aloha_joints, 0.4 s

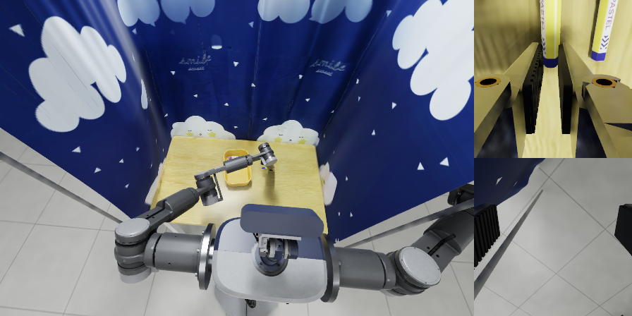R joints -10 35 62 -103 101 144 10, 343 -487 407, -3 2 -100, 65 -76 -4, 74. L joints -137 -113 158 -49 -31 70 -154, 579 -95 23, 21 -26 -94, 98 0 21, 10. Camera -74 75 1154, 53 4 -85, 8 -100 0
[-2.396, -1.966, 2.761, -0.861, -0.546, 1.225, -2.681, 0.13, -0.183, 0.611, 1.090, -1.791, 1.755, 2.505, 0.167, 0.99]

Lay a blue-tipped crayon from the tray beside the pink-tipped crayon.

[-2.396, -1.966, 2.761, -0.861, -0.546, 1.225, -2.681, 0.28, -0.183, 0.611, 1.090, -1.791, 1.755, 2.505, 0.167, 0.99]
